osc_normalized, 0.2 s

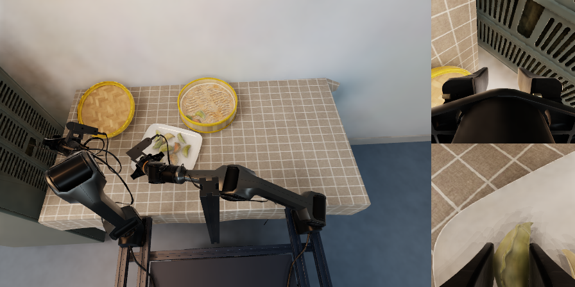R 260 290 34, 53 43 -73, 64 -77 1, 21. L 319 572 148, 59 69 -41, -17 60 78, 42. Camera -167 14 936, 48 -2 -88, -6 -100 -1

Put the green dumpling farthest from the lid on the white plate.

[0.003, -0.001, -0.010, -0.010, -0.005, 0.009, 0.63, 0.000, 0.000, 0.000, 0.000, 0.000, 0.000, 0.18]
